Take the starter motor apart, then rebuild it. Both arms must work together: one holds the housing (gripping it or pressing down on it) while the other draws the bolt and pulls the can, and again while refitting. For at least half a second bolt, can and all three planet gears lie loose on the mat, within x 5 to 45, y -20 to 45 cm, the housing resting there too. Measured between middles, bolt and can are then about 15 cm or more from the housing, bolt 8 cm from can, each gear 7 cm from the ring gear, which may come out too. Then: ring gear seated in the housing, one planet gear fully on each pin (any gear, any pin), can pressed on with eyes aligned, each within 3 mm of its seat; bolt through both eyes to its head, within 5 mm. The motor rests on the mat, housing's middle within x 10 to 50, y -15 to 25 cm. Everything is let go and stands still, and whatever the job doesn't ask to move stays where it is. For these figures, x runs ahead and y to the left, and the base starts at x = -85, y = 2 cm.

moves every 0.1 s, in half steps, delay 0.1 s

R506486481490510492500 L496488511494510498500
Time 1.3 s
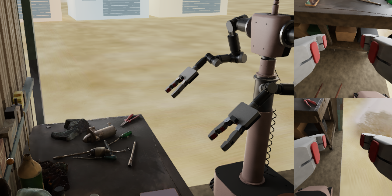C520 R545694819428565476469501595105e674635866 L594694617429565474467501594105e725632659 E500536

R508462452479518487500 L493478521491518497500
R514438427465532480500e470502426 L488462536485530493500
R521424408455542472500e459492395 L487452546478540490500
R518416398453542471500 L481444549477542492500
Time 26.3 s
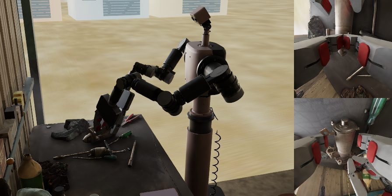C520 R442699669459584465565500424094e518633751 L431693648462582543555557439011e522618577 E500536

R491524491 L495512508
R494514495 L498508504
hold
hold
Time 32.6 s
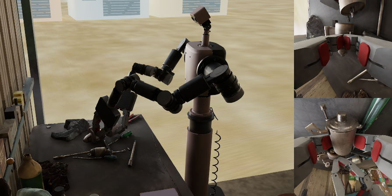C520 R449702667468584457581500441036e517636756 L428696650462582543555557439011e522619582 E500536

R484482543502518500490
R474482546502520502490
R468480549502522502490
R467486551502520502490
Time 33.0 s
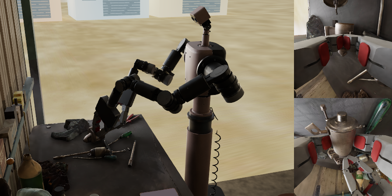C520 R446697678462585463572502431036e517638759 L428696650462582543555557439011e522619582 E500536

R468494549502518502490
R467506551502510500490
R465512551
R465518551
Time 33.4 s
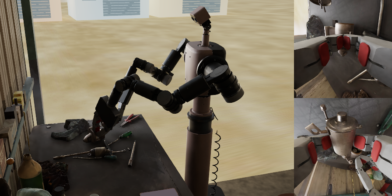C520 R440696687458585467565503424036e516638762 L428696650462582543555557439011e522619582 E500536

R467524551
R474522542
R479518534e505510512
R488514519e508510503
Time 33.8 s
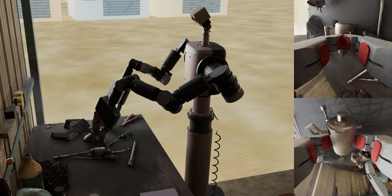C520 R433701697458585468565504424036e515639769 L428696650462582543555557439011e522619582 E500536

R497512506
R500512500
R500510502
R500506502
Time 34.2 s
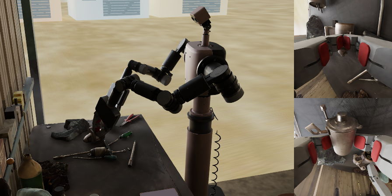C520 R431703700458585468565503424036e516640769 L428696650462582543555557439011e522619582 E500536

hold
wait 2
R500500500500500500514
R500500500500500500508
R500502500500500500508
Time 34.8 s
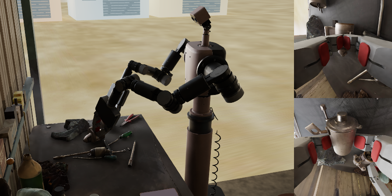C520 R431704700458585468565503424036e517641769 L428696650462582543555557439011e522619582 E500536

R500502500500500500508
R500500500500500500508
R500498500500500500514
R500498502500500500514
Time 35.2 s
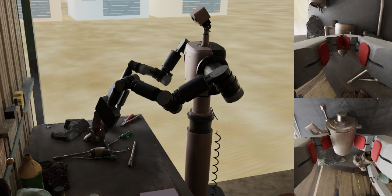C520 R431704700458585468565503424036e517641769 L428696650462582543555557439011e522619582 E500536

R502498502500500500510
R502498502500500500513
R502496500498500500510
R504498502500500500517
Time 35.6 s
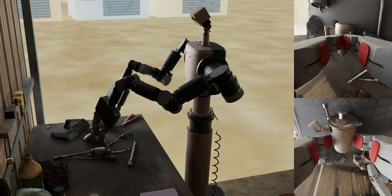C520 R431703700457584467565503424047e516641769 L428696650462582543555557439011e522619582 E500536

R502496504500500500507
R502496502500500500515
R504496502500502500510
R504496502500502500515
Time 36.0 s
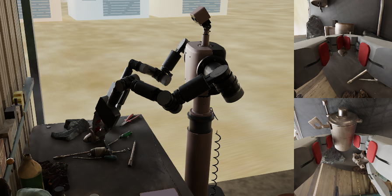C520 R432701700457584467565503424060e516641770 L428696650462582543555557439011e522619582 E500536

R502496502500500500510
R502498502500500500510
R504494504500500500513
R505492506500500500513
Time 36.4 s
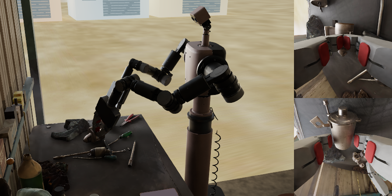C520 R432700700457584467565503424075e516641770 L428696650462582543555557439011e522619582 E500536

R506494505500500500511
R504494502500500498512
R507484507500500498496
R513474511
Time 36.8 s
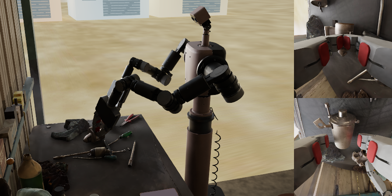C520 R434698701457584467565503424088e516641770 L428696650462582543555557439011e522619582 E500536

R521462516500500500491
R526450520500500500491
R519462516
R509476509
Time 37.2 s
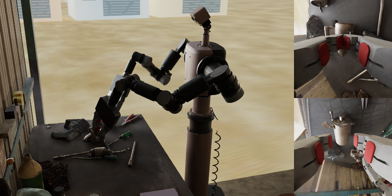C520 R438689704458584467565503424073e515640771 L428696650462582543555557439011e522619582 E500536

R506490505e505504492
Re505506492
hold
hold
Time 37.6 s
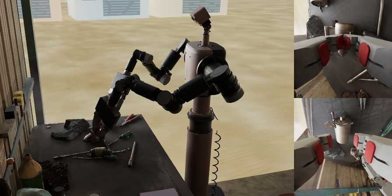C520 R439687705457584467565503424072e515639771 L428696650462582543555557439011e522619582 E500536

hold
hold
hold
hold
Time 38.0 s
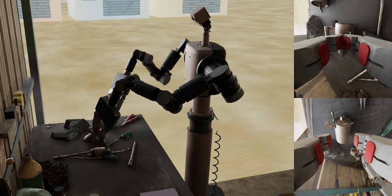C520 R439687705457584467565503424073e516640772 L428696650462582543555557439011e522619582 E500536

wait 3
R498488504500480520496
R495472506499460540500
R501478514506454543500
R502482518514452545500
R491512535532448547496
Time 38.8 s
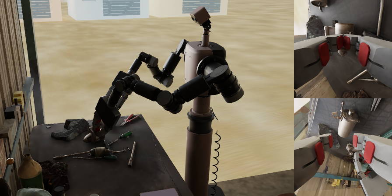C520 R438681706447572455581526447067e522648786 L428696650462582543555557440011e522619582 E500536

R479544554550446549500
R482526541543454540500e513494555
R488502519531464531500e505492533
R489492509527466530500
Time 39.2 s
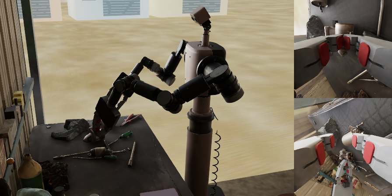C520 R435685714442567454578563493059e526648802 L428696651462582543555557439011e522619582 E500536

R489494511529466531500
R490494517539452541500
R494492524547438554500
R501498532545440556494e533470577
